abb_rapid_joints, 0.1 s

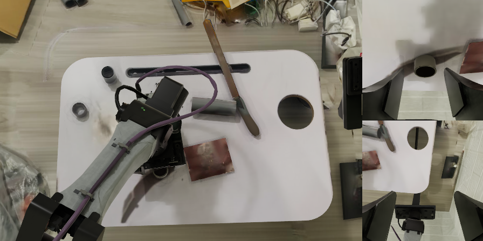R joints -11 86 110 -87 -6 -10, 278 -292 301, 47 1 -88, 2 -100 0, 87. L joints -33 110 76 -54 0 -35, 260 58 29, 2 -1 -100, 4 -100 1, 62. Camera 119 23 930, 25 -3 -97, -10 -99 0
T_ROB_R: MoveAbsJ [-10.5,85.8,109.9,-86.7,-5.7,-10.4], vmax, fine, tool0;
T_ROB_R: g_MoveTo 87.0;
T_ROB_L: MoveAbsJ [-32.8,110.2,75.7,-54.3,-0.3,-35.1], vmax, fine, tool0;
T_ROB_L: g_MoveTo 62.0;

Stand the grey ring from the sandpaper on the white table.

T_ROB_L: MoveAbsJ [-32.9,111.3,74.2,-52.9,-0.4,-35.1], vmax, fine, tool0;
T_ROB_L: g_MoveTo 21.9;
